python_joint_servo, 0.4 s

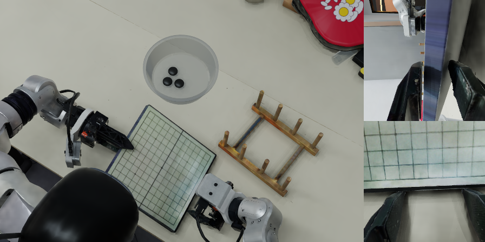R joints -27 -41 33 -8 8 21 64, 230 -41 14, -6 76 -65, 100 6 -1, 60. L joints -37 69 -43 21 79 -71 60, 223 121 99, 5 -99 -14, -4 14 -99, 27. Camera -19 -158 1076, 33 21 -92, 53 -85 0
right.servo_j([-0.478, -0.712, 0.569, -0.143, 0.134, 0.367, 1.119])
right.gripper.move(0.060)
left.servo_j([-0.641, 1.212, -0.752, 0.374, 1.385, -1.232, 1.056])
left.gripper.move(0.027)

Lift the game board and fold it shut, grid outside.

right.servo_j([-0.480, -0.705, 0.569, -0.149, 0.136, 0.369, 1.118])
left.servo_j([-0.623, 1.327, -0.718, 0.191, 0.982, -1.201, 0.516])
left.gripper.move(0.034)
